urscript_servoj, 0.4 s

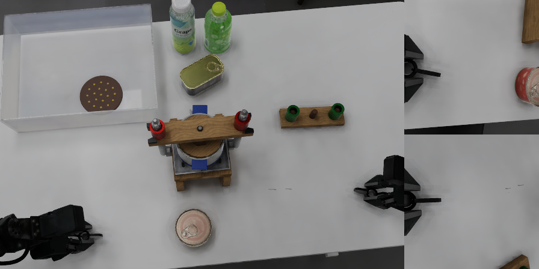R joints -27 -52 44 -62 -7 -5 61, 430 -360 20, 10 51 -86, 98 -20 0, 25. L joints -33 65 -70 -97 21 15 -37, 358 256 20, 10 -50 -86, -98 -18 0, 25. Camera 217 14 1034, 33 -1 -94, -3 -100 0
servoj([-0.4652, -0.9162, 0.7645, -1.0755, -0.1153, -0.0798, 1.0608]) # right
rq_move(196) # right
servoj([-0.5760, 1.1346, -1.2212, -1.6888, 0.3751, 0.2623, -0.6454]) # left
rq_move(196) # left

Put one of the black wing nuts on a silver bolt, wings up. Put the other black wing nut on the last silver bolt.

servoj([-0.4468, -1.0266, 0.7306, -1.3288, -0.1783, 0.0927, 1.0786]) # right
rq_move(230) # right
servoj([-0.6336, 1.2076, -1.1841, -1.8490, 0.4231, 0.3788, -0.6903]) # left
rq_move(231) # left
